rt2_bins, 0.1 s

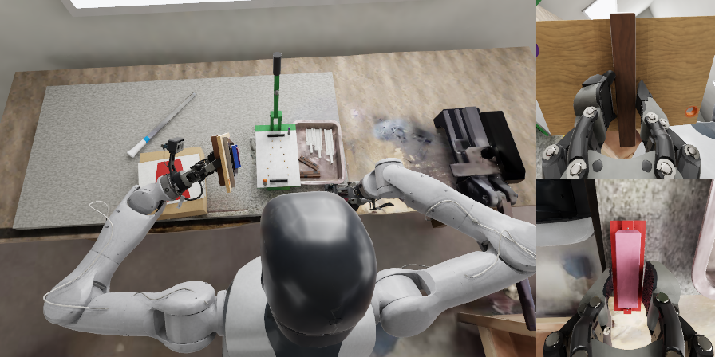R 317 -211 21, 1 34 -94, 100 -5 0, 33. L 394 183 249, 32 -90 28, -54 7 84, 22. Camera 57 57 1015, 34 -1 -94, -6 -100 -1

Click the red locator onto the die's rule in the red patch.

0 127 127 135 127 129 128 211 128 128 128 128 128 128 239
